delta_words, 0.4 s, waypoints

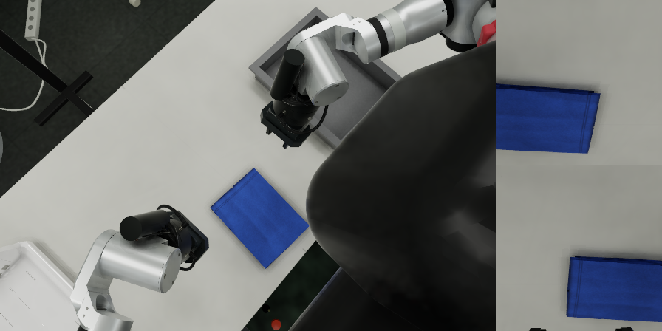R 71 739 249, -18 96 -20, 75 0 -66, 39. L -124 740 30, 18 96 21, -75 0 66, 39. Camera 922, 0 97 24, 100 0 0

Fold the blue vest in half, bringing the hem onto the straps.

R right 2 down 1 away 2 tipaway 0 open 1 L left 2 near 2 tipaway 0 open 1
